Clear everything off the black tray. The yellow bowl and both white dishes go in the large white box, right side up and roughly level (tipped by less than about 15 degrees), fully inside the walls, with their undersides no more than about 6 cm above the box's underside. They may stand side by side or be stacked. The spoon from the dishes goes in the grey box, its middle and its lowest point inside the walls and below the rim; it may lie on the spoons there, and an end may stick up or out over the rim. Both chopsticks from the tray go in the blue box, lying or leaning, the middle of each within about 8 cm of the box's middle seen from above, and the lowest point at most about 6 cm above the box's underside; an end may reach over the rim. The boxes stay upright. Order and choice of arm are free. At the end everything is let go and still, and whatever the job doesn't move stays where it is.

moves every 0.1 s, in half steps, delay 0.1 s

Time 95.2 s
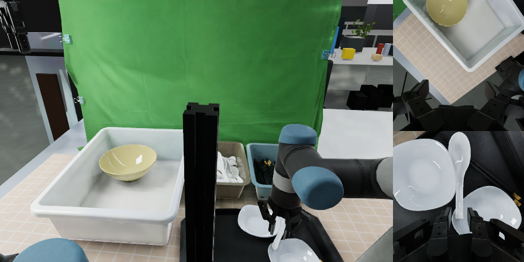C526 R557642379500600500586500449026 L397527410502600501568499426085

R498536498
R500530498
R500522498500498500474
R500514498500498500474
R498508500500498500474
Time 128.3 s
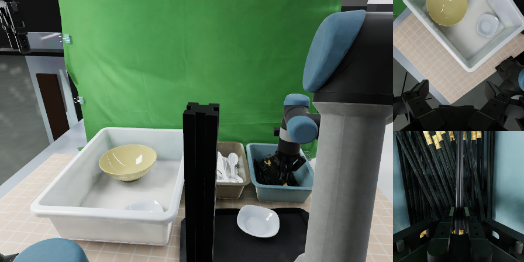C526 R582645448500600500600500490014 L397527410502600501568499426085

R500476496500500500510
R500444496
R496406484
R495372474
R488368449502500516500
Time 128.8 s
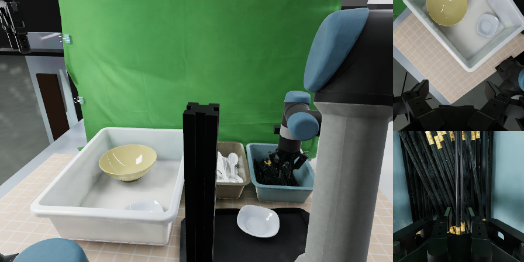C526 R582639447500600500600500490024 L397527410502600501568499426085

R482372428504500532500
R475378398505502548500
R468384375506502558500
R468396373506504556500
R470408379508502551500
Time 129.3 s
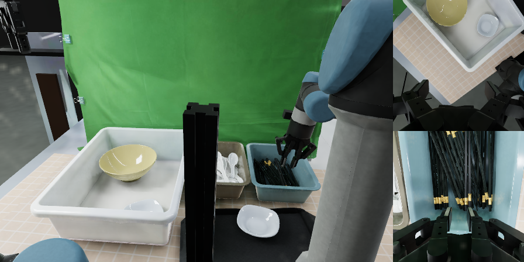C526 R578621433480598502597520490024 L397527410502600501568499426085

R478434412506502538500
R485456441505502524500
R492476467502502514500
R496486482501500506500
R499492490
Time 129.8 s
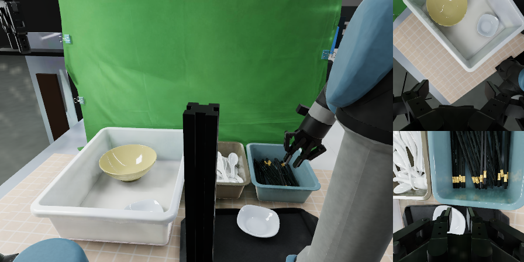C526 R576613423465594504593535489024 L397527410502600501568499426085

R499496494
R500496496
hold
hold
hold
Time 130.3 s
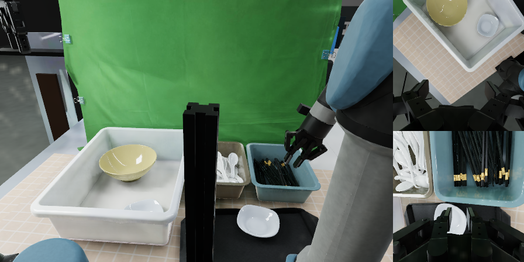C526 R575613422465594504593535490024 L397527410502600501568499426085

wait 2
R501518492500500504500
R502558464499500512500
R498608426499500524500
R487650387502500536500
R472670360505502542500
R458662356507504544500
